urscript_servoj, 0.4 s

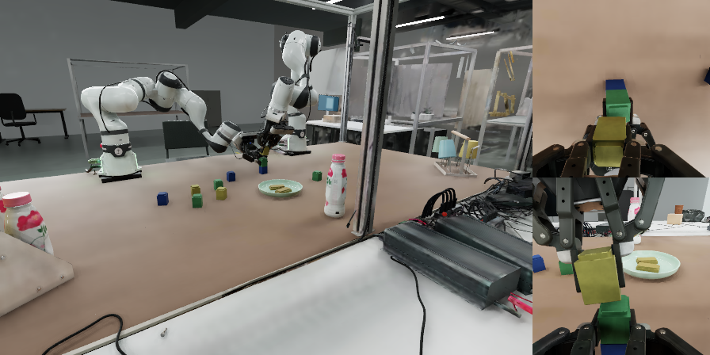R joints -47 -77 121 -103 -24 144 123, 296 83 56, 96 1 -29, 1 -100 0, 32. L joints -30 17 -19 -125 -18 132 -37, 296 94 114, -32 -13 -94, 6 -99 11, 32. Camera 1441 -610 386, -81 51 -29, 53 85 0
servoj([-0.8165, -1.3411, 2.1138, -1.8039, -0.4220, 2.5216, 2.1452]) # right
rq_move(163) # right
servoj([-0.5309, 0.3030, -0.3242, -2.1820, -0.3101, 2.3082, -0.6428]) # left
rq_move(163) # left

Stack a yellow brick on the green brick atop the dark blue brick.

servoj([-0.8218, -1.3448, 2.1190, -1.7970, -0.4195, 2.5228, 2.1460]) # right
rq_move(255) # right
servoj([-0.5440, 0.3335, -0.3148, -2.1449, -0.2588, 2.3037, -0.6676]) # left
rq_move(254) # left
